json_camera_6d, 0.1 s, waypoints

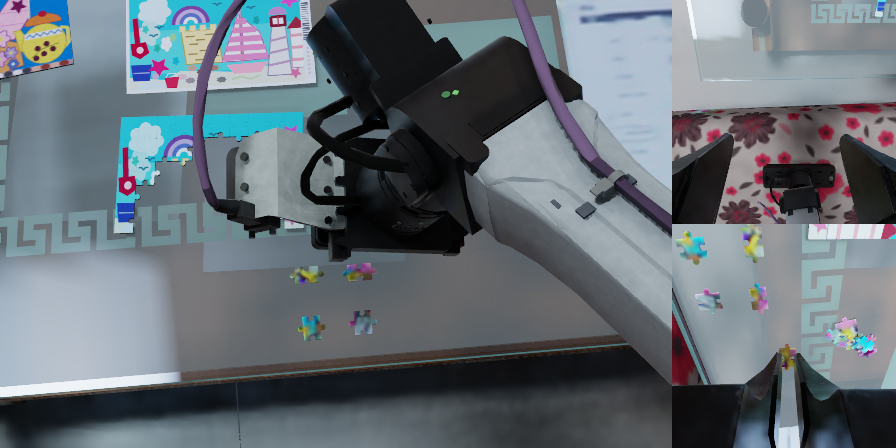R 51 4 692, -26 25 93, -3 -97 25, 10. L -362 44 431, 0 -19 98, 100 -7 -2, 87. Camera 704, -3 -32 -95
{"right": {"position": [0.051, 0.004, 0.692], "rotation": [-0.965, -0.037, -0.258, -0.028, -0.969, 0.247], "gripper": 0.010}, "left": {"position": [-0.362, 0.044, 0.431], "rotation": [-0.072, -0.979, -0.190, 0.997, -0.070, -0.018], "gripper": 0.087}}

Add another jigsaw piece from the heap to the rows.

{"right": {"position": [0.053, 0.027, 0.712], "rotation": [-0.971, 0.000, -0.240, -0.080, -0.943, 0.324], "gripper": 0.004}, "left": {"position": [-0.362, 0.044, 0.431], "rotation": [-0.072, -0.979, -0.190, 0.997, -0.069, -0.018], "gripper": 0.087}}
